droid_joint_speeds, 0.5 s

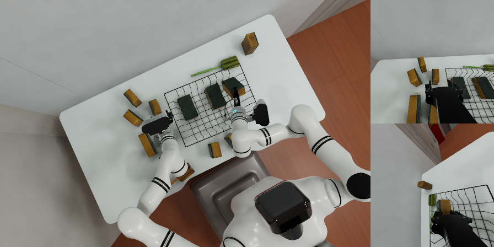R joints 62 116 -133 -83 13 112 175, 420 -154 148, 56 -40 -73, -77 9 -64, 26. L joints -60 -72 153 95 -41 -53 -80, 485 176 156, 59 -6 -81, -10 -100 0, 61. Camera 329 139 1225, 7 -4 -100, -49 -87 0

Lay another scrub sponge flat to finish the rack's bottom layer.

[0.04, -0.03, -0.04, 0.01, 0.07, -0.02, 0.05, 0.69, -0.04, -0.06, 0.02, -0.20, -0.10, 0.06, 0.10, 0.00]
